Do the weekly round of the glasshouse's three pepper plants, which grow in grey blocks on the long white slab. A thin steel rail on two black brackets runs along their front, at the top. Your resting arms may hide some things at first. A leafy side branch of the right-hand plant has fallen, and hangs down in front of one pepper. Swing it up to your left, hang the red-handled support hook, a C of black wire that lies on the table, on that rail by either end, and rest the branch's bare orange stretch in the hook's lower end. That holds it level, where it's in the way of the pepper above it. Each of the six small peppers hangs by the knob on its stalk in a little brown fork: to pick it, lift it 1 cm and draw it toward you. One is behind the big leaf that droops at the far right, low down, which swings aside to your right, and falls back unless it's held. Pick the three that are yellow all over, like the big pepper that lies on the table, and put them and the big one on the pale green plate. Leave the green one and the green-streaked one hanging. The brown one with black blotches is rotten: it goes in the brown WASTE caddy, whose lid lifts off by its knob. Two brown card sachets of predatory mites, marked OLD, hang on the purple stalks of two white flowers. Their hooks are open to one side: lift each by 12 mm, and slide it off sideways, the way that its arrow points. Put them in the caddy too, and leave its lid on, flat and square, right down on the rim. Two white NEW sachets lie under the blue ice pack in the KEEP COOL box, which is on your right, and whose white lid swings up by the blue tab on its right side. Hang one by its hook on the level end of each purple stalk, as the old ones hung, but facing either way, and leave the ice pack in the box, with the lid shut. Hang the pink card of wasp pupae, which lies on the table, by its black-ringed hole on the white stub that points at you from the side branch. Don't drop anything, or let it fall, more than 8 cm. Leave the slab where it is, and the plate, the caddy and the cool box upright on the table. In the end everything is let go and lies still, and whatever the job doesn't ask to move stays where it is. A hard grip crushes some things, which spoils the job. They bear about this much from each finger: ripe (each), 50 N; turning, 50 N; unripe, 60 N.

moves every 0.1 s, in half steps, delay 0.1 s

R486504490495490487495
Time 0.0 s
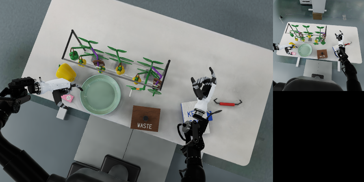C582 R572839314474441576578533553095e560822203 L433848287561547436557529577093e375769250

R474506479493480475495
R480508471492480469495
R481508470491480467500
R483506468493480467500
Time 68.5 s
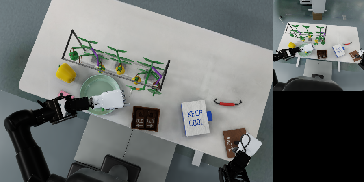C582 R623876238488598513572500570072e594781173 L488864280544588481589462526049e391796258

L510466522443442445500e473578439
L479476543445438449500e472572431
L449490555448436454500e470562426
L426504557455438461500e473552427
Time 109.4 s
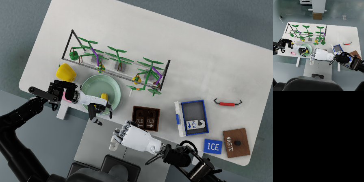C582 R486807250430570516432429516041e588792190 L470833262545523414563559549051e379787252

L514482455460496495500e506498504
L515478457458496495500e506500504
L515476459456494496500e506500504
L515472463454492495500e506500504
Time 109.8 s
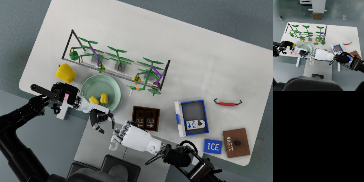C582 R486807250430570516432429516041e588792190 L473828253549494413565569532051e379787253

L514470472452492495500e506498506
L514470478453492497500e508498506
L514470487455490498500e506500506
L513474494457488498500e506500504
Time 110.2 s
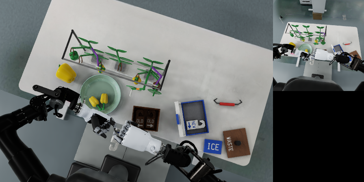C582 R486807250430570516432429516041e588792190 L476821247554462425566575510051e380787254

L511478501459490497500e506500504
L510478505461490498500e506500504
L509484508466490501500e504498505
L507488508473490501500e503498503
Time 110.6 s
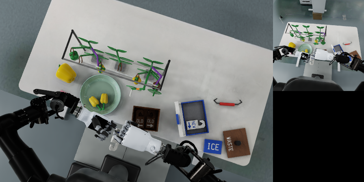C582 R486807250430570516432429516041e588792190 L478816248559441446567574493051e381787254

L505490509478492499500e503498503
L503494508483496500500e503500503
L503498503490498501500e503500503
L502502499e503500501
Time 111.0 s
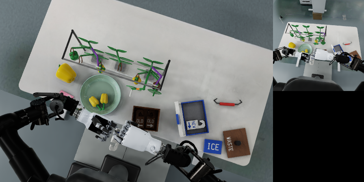C582 R486807250430570516432429516041e588792190 L479814250562433459568572485051e382786255

hold
hold
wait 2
L508492493
L515484488
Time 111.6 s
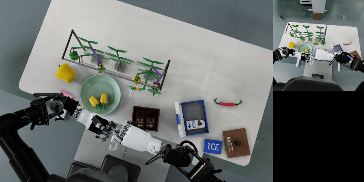C582 R486807250430570516432429516041e588792190 L479814250563433460567572485051e382786255

L512484492
L510486492
L516482490
L512486492
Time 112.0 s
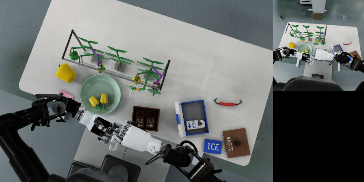C582 R486807250430570516432429516041e588792190 L482812248563433460567572484051e382785255

L507490496e507486508
L505492496e507486508
L504490499503500497472
L500496500501500497472
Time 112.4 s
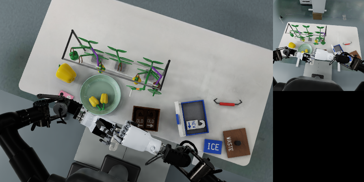C582 R486807250430570516432429516041e588792190 L483810247562433460567572485046e383783256

L499500498500500500488
L500500500500500500489
L500500500500500500489
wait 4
R500500500502500499519
